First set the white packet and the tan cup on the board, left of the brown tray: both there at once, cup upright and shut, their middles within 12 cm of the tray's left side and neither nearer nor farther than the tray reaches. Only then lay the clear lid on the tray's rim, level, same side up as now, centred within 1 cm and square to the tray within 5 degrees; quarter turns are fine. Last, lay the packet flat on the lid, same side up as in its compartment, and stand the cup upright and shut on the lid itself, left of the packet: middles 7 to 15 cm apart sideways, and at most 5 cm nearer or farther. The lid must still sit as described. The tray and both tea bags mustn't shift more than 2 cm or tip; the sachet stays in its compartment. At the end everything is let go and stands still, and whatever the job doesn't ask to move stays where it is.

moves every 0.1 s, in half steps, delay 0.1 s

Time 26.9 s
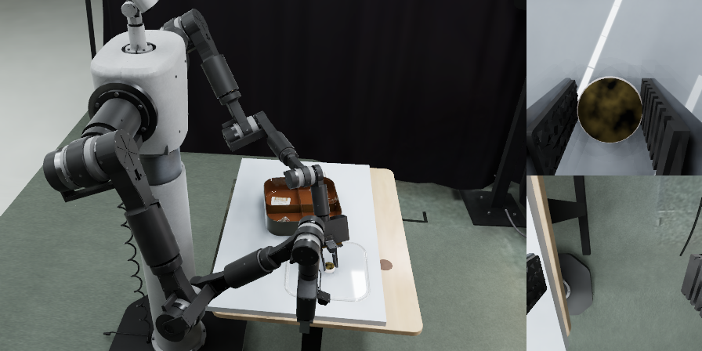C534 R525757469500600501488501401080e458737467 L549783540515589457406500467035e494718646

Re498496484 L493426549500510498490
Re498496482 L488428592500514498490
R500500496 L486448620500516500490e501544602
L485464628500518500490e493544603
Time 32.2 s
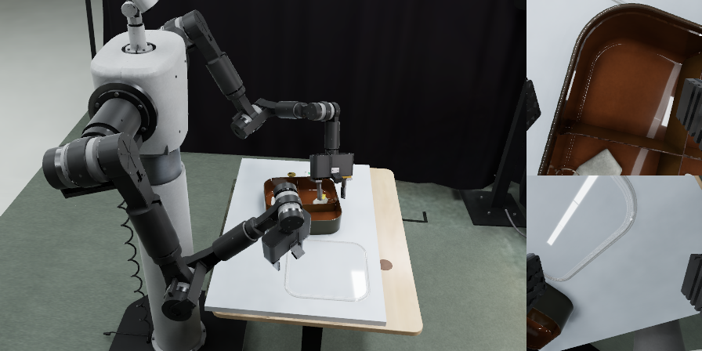C534 R517755520506597525426521436080e450743490 L557765600501590456407485467080e495728686

R505556512500502502500 L546520381501472506500e518466385
R505560512e478510480 L544524379501472506500
R505560514e478510478 L543528391501474506500
R505562510 L541526391501474506500
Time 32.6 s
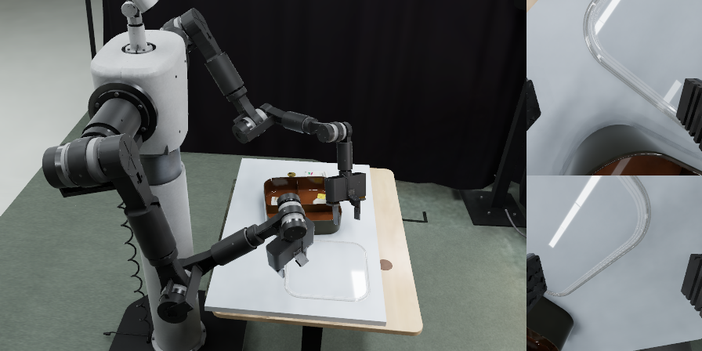C534 R520765522507596525426522437080e446745490 L568771577507590457417481448080e499720664

R503554510 L530520418501480506500e531430432
R501546508 L520510440500488504500e531436454
R499524506 L516504476
R496508504 L503498492
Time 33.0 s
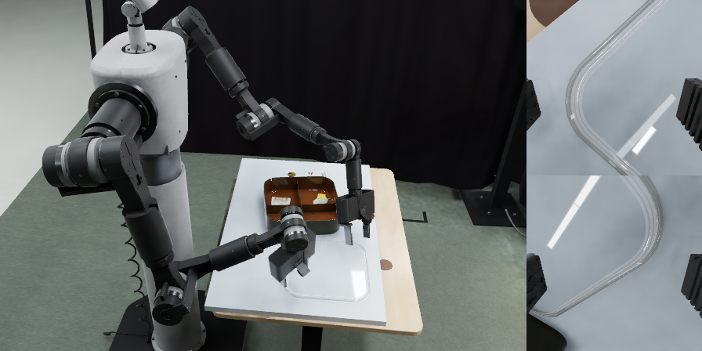C534 R521775524506597525425521437080e443746490 L574776562509591459425479437080e504709651

hold
hold
hold
R502516504500502500500 L500518502
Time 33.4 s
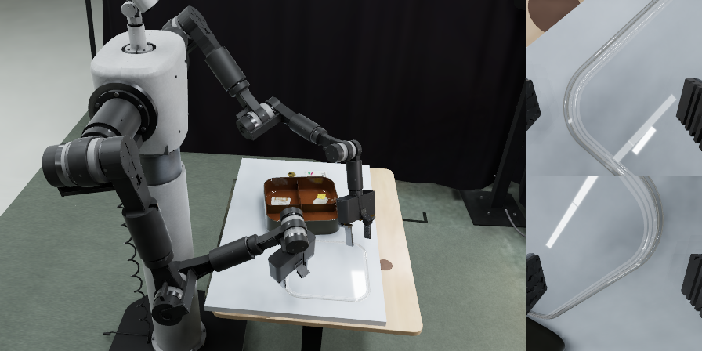C534 R521776524506597525425521437080e442746490 L574776561509591459425479437080e504708650

R504532504 L499538506500502500500
R500534504 L497540506
R498528502 L498532502e511490507
R500520504 L496520498e515488510
